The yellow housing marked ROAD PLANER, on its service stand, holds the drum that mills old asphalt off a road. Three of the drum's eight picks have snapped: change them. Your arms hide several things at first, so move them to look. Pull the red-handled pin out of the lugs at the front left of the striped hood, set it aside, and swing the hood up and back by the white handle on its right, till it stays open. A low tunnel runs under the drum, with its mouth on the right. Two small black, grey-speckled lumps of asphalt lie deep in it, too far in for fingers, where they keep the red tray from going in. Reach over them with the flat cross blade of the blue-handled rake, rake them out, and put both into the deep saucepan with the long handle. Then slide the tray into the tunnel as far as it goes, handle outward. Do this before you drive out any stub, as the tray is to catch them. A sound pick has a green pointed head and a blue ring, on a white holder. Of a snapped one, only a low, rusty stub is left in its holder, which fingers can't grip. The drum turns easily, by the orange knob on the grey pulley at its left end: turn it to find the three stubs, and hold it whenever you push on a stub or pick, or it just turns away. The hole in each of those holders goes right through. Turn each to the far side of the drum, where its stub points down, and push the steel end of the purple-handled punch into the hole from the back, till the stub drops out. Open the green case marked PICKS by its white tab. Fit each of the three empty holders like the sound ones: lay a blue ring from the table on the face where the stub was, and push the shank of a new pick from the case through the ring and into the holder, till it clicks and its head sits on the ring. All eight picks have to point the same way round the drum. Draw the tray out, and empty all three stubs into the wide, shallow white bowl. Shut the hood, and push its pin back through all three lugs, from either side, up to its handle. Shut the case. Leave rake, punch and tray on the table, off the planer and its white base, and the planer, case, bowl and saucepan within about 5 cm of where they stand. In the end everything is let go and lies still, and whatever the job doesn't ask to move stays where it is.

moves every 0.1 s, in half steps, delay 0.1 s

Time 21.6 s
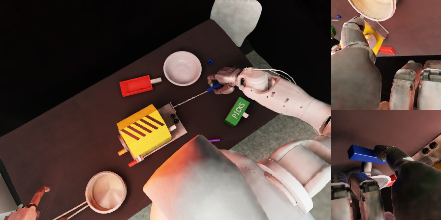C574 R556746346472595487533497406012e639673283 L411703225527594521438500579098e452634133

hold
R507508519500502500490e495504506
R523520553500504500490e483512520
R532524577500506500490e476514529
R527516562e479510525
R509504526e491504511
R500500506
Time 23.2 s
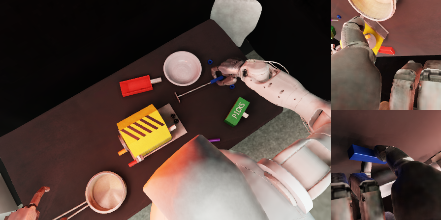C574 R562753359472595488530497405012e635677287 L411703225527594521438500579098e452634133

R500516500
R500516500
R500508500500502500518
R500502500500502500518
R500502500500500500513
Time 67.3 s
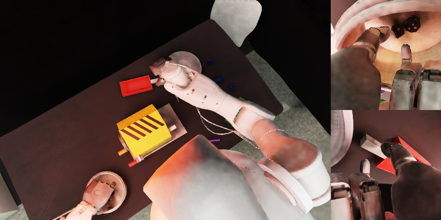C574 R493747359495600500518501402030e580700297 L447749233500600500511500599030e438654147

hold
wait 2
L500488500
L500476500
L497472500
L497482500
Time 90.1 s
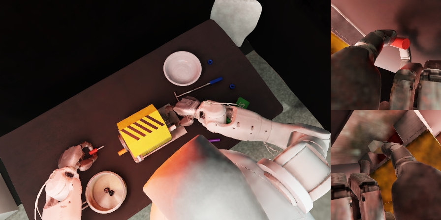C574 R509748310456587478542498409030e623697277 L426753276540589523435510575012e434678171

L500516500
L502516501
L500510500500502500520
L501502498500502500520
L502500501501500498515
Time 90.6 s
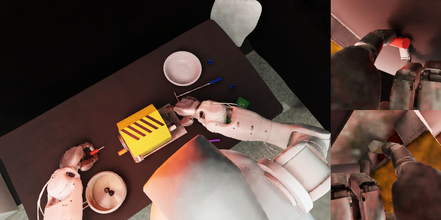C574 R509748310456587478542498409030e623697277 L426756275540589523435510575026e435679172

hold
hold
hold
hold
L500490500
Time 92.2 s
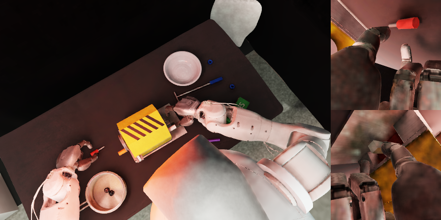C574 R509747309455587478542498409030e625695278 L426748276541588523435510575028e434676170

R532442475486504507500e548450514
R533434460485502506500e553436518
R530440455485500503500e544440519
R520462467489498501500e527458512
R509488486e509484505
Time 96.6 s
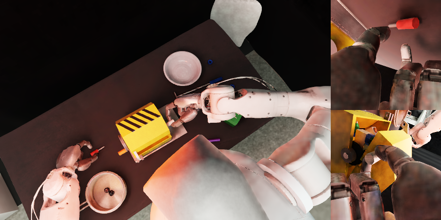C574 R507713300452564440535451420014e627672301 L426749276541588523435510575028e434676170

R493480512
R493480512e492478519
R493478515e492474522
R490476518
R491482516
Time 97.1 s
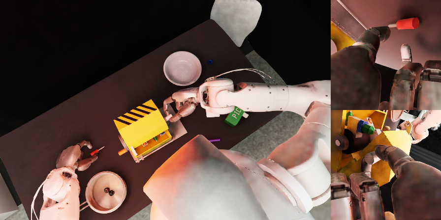C574 R505707303452564440534451420014e625669304 L426749276541588523435510575028e434676170

R490482518
R489482517e489482517
R490484518e489476519
R488482521
R488484521
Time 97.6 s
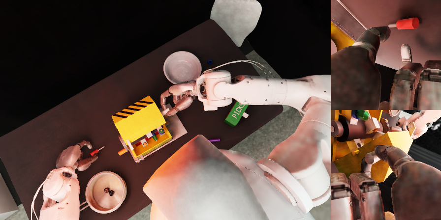C574 R503703308453564440534451420014e622666307 L426749276541588523435510575028e434676170

R488486521
R488488521e487484515
R488488521e486482517
R486488522
R486490522
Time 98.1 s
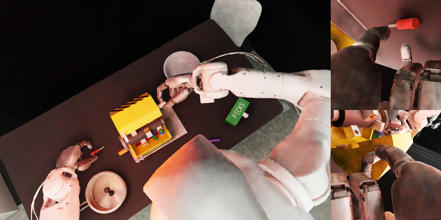C574 R499700314453564440535451420014e618664310 L426749276541588523435510575028e434676170

R486492522
R486492522e486486514
R486494522e484480516
R486494522
R486496522
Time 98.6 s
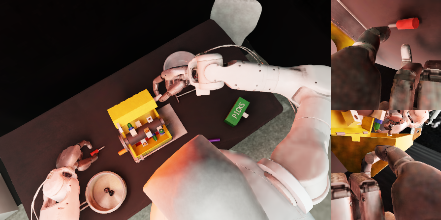C574 R496698320453564440534451420014e614663313 L426749276541588523435510575028e434676170

R486498522
R486500522e483486511
R485500521e483482514
R486500522
R486502522
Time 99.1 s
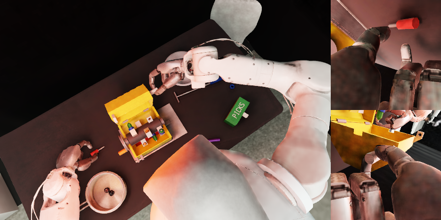C574 R492698326453564440534451420014e610661316 L426749276541588523435510575028e434676170

R485504521
R485504521e481488510
R491502511e489480509
R492502509
R490506515
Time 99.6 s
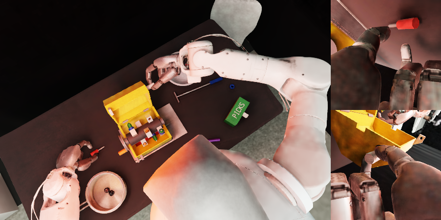C574 R489699331453565440534451420014e606660318 L426749276541588523435510575028e434676170

R491504511
R494502508
R495502506e492484506
R496502505e494480508
R496502505
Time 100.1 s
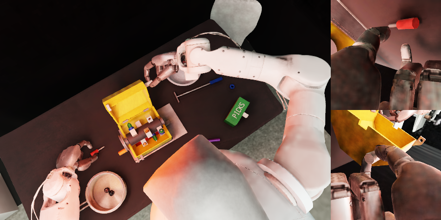C574 R488700334453565440534451420014e604659319 L426749276541588523435510575028e434676170

R496500502500500500522
R498500499500500500522
R498500499500500500517
hold
hold
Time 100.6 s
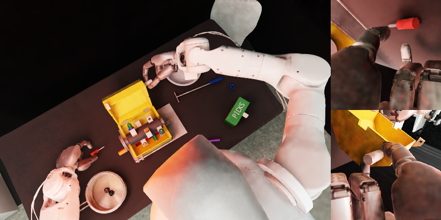C574 R487700334453565440534451420032e603658319 L426749276541588523435510575028e434676170

hold
hold
R506498502
R510498506
R510498506
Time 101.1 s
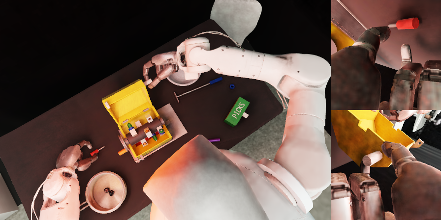C574 R488700334453565440534451420032e604658319 L426749276541588523435510575028e434676170

R510498506
R509498505e506480502
R507498504e503478503
R506494505
R506496505
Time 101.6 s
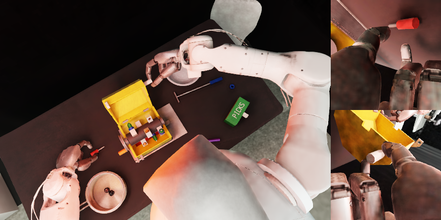C574 R490700336453565440534451420032e605655319 L426749276541588523435510575028e434676170

R505496504
R506498502
R506498502
R506496502
R506496502e502484501
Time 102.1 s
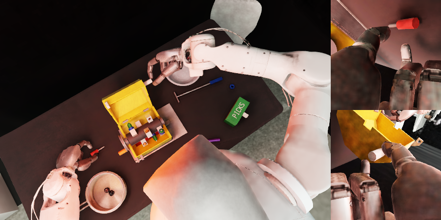C574 R492699337453565440534451420032e606654319 L426749276541588523435510575028e434676170

R506496502e502482501
R505494504
R505498504
R506498502
R506498502
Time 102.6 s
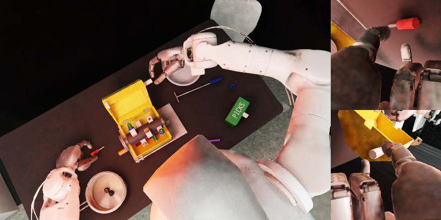C574 R493699338453565440534451420032e607652319 L426749276541588523435510575028e434676170

hold
hold
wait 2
Re500498500
R500498497497502500500e500496500
R500496497493506502500e503492500
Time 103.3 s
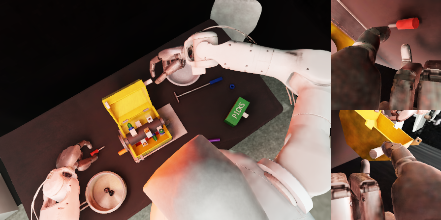C574 R494698337452564440534450420032e608651319 L426749276541588523435510575028e434676170

R501496498489510504500e507488498
R504496498485514503500e510484498
R508496499483518501500e511482496
R510496503480522502500e514480496
R513498506477526502500e515476494
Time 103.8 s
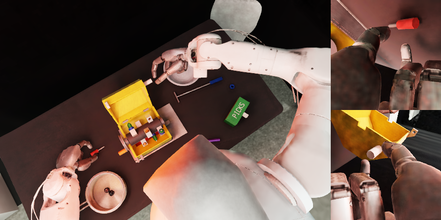C574 R495697337442553438523438425032e611647318 L426749276541588523435510575028e434676170

R518500510475530502500e516476493
R524504515472534500500e521476491
R530508517470538498500e522476490
R537514521467542499500e523478488
R543520523464544496500e524480487
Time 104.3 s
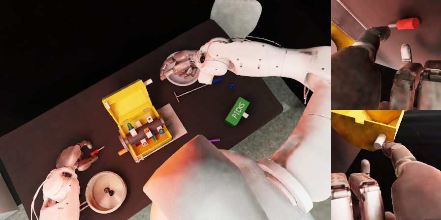C574 R503700341422536449500419442032e616641315 L426749276541588523435510575028e434676170

R549526523464548493500e526482485
R557532519461550491500e527484483
R564538514458550491500e527486481
R566544508457552490500e527490481
R568548500455552488500e527494481
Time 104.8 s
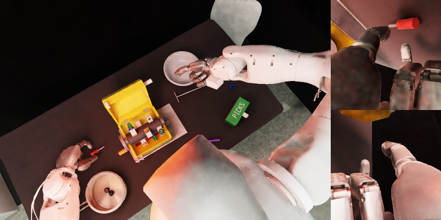C574 R519710345407529479474405485032e623637310 L426749276541588523435510575028e434676170

R570550485455550488500e527496481
R567550476453546487500e525500479
R562548466453544487500e524502481
R558548452453542487500e523504482
R551544446453536487500e520506483
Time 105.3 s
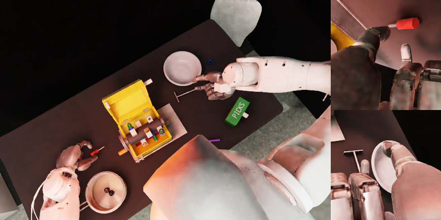C574 R537724336408538506468415542032e630637305 L426749276541588523435510575028e434676170

R543538442455532488500e517508486
R536532439457528490500e516508487
R527524439461524491500e513510487
R523518441465520492500e512508489
R517514449470516493500e509508492
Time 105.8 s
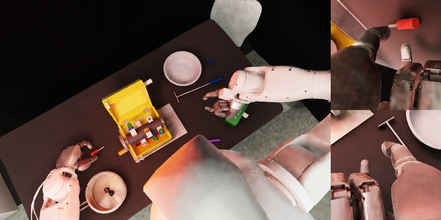C574 R546732320415551512476442578032e634639302 L426749276541588523435510575028e434676170

R511508459475512495500e507508495
R509506468483508496500e504504495
R503502484491504498500e501502498
R500502494e501502498
R500500497
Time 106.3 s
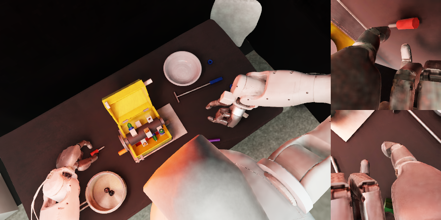C574 R547733313417555510480454587032e635640301 L426749276541588523435510575028e434676170

R504502498
Re496492505
Re494488508
hold
hold
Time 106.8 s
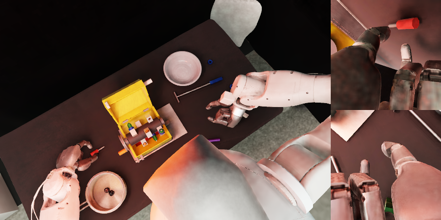C574 R548733313417555510480454587032e634639301 L426749276541588523435510575028e434676170

R504506495496502499500e496496505
R518520481486506491500e487488513
R535536461474508484500e475482523
R542546447467510477500e463482532
R541548433461512475500e455490538
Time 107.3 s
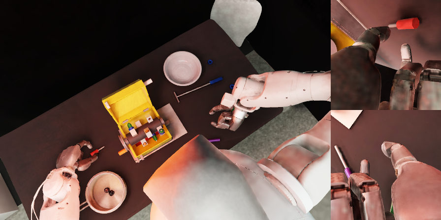C574 R554740306424565505482472595032e630637305 L426749276541588523435510575028e434676170

R536548426461512475500e451500540
R529542428464512478500e452508535
R520534439470510483500e460514529
R509520461482506490500e475512518
R504506483493502496500e491504505
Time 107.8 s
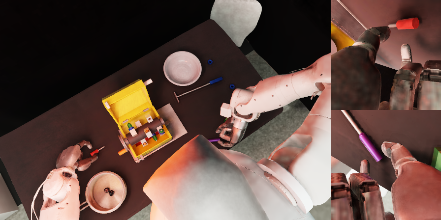C574 R560750289436576491490504599032e620638313 L426749276541588523435510575028e434676170

hold
hold
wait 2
L510490501498500496500e500496497
L540468499497498487500e496484489
L573446494494498479500e495472478
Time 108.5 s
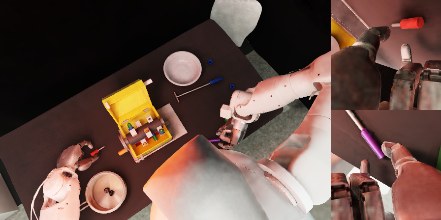C574 R560750289436576490490505599032e619638313 L430745276545586523435514575028e433674168

L596434482489500473500e495468472
L604434472486502470500e498466472
L592446468485504477500e499472476
L557466475490504487500e501482483
L520488488497502495500e501494493
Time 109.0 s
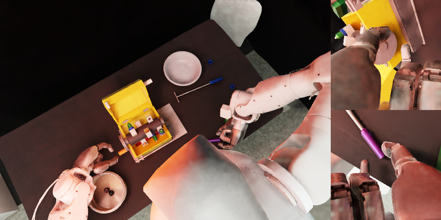C574 R560750289436576490490505599032e619638313 L454730270563576512442536573028e433667163

L504500498
hold
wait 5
L506500505
L514502509
L517500511
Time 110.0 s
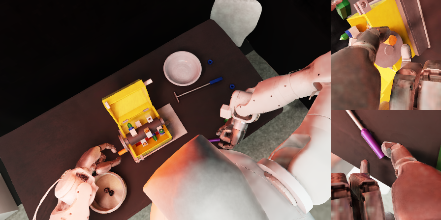C574 R560750289436576490490505599032e619638313 L455730270564576512443536573028e433667163

L515500510
L514500509
L512502507
L510502506
L507500504
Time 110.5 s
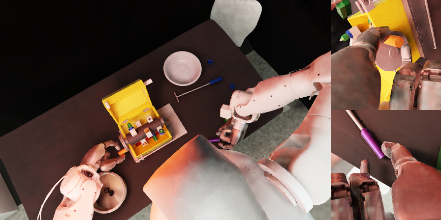C574 R560750289436576490490505599032e619638313 L459731272564576512443536573028e433669164

L503500503500502500470
L502500501500500500470
L499498502500500500486
L499498502500500500486
L499498502500500500486
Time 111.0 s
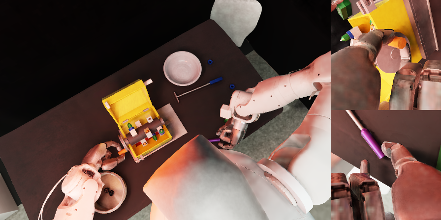C574 R560750289436576490490505599032e619638313 L460731273564576511443537574016e433669165

L499492502
L497484503
L496482505
L495482506
L495482509
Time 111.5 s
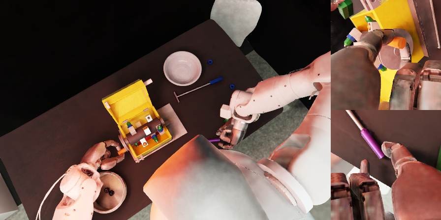C574 R560750289436576490490505599032e619638313 L459728273564576511444537574016e432669165

L494484510
L495492506
L497498503
hold
hold
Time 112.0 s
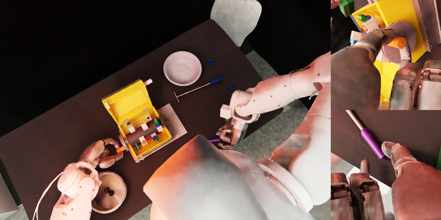C574 R560750289436576490490505599032e618638314 L459726274564576511444537574016e432668166

R496510499501498498489
R493518496501496498489
R494512498
R496512499
R496514499
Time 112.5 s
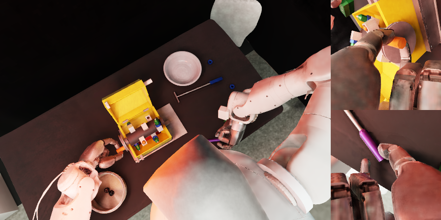C574 R559753289437577490489504599023e614639316 L459726274564576511444537574016e432668166

R497510497e477498512
R498510499e478498510
R499512502
R500510500
R498504499502500501477
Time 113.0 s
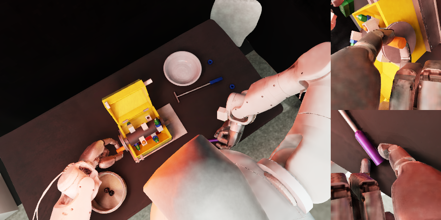C574 R559756288437577489489504599023e610640318 L459726274564576511444537574016e432668166

R498500499502500501477
R500500500499500502490
R499500502500500500490
R499500502500500500490
R498488499
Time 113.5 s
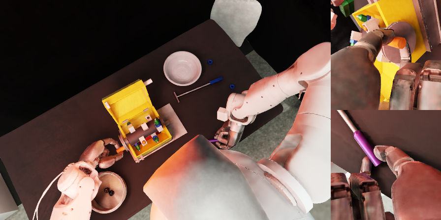C574 R559756288437577490488504599012e611640318 L459726274564576511444537574016e432668166

R500476500
R499482502
R499484502
R500476500
R499484502
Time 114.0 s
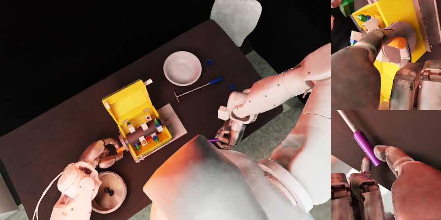C574 R559750288437577489488504599012e613638316 L459726274564576511444537574016e432668166

R499496502e489490504
Re486490507
hold
hold
hold
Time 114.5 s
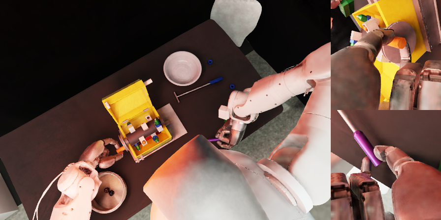C574 R559750288437577489488504599012e613636316 L459726274564576511444537574016e432668166

R497498500502500501490e500498500
R495498506506496502490e500498500
R491498514510488506490e500496500
R486496520515482510490e500494500
R481492526519480511490e498492499
R476490532525476513490e498490499
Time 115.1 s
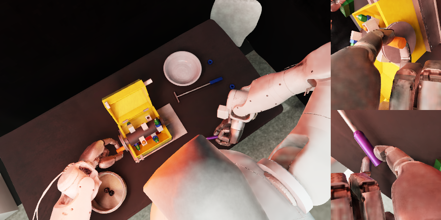C574 R556749292433574490476492597012e613635316 L459726274564576511444537574016e432668166

R471488538528470516490e498488499
R467484543533466517490e498488499
R461478546537464521490e498484499
R453470550539462522490e497484497
R446464552542460522490e497484497
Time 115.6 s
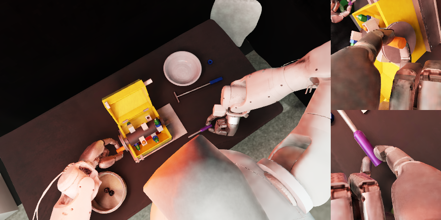C574 R546743304424564489452456576012e612631316 L459726274564576511444537574016e432668166

R442458553545458524490e497484497
R439452551546456526490e498482496
R435444547546456526490e498482496
R431436541548454527490e500482494
R431428536549454526490e500480494
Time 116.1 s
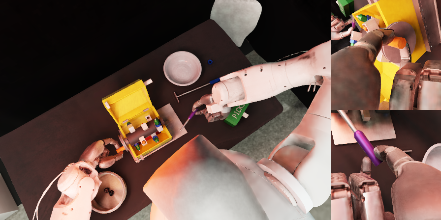C574 R529729317416551480445420524012e612626315 L459726274564576511444537574016e432668166

R432424529549454526490e500480494
R432420522549454526490e500482494
R436418514548454524490e501482493
R440418507549454523490e501482493
R444420498547458521490e501484493
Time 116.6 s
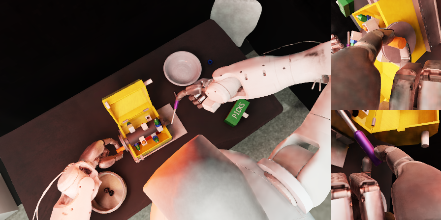C574 R511708323418545465469413462012e612621313 L459726274564576511444537574016e432668166

R451424490544460519490e501484493
R458428488541460516490e501484493
R463434485540464515490e501486493
R469440481537468512490e501488493
R474448481532470511490e502488494
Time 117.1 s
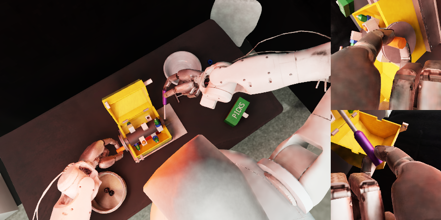C574 R500689319426549455502433425012e612617311 L459726274564576511444537574016e432668166

R479456482529474509490e502490494
R483462483525478508490e502492494
R489472485519484505490e501492496
R493480489515488504490e501494496
R497488495509492502490e501498498
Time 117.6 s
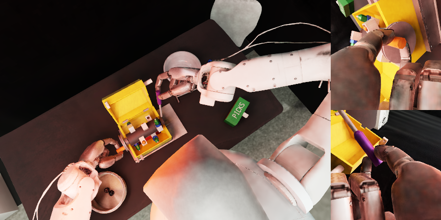C574 R497680315431555452520451415012e613615310 L459726274564576511444537574016e432668166

R498496499e500500500
hold
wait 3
R497506503504500501490e495502503
R490522512516496503490e480502512
R480542517530492504490e459504521
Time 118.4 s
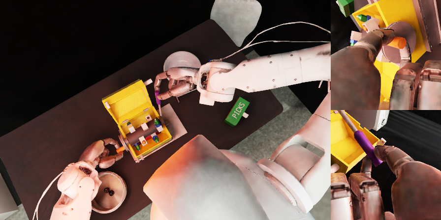C574 R495682316432557454523458412012e609616312 L459726274564576511444537574016e432668166

R474556509540484508490e443510528
R471562491542474512490e435518531
R470562470540468515490e433526530
R473554454534468515490e438530527
R481542451524472512490e451528519
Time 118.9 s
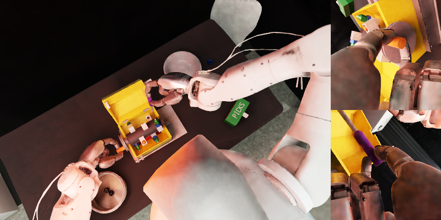C574 R488697312434565462547497412012e596620318 L459726274564576511444537574016e432668166

R490526465514480509490e470518511
R496510486505492504490e489508504
hold
hold
hold
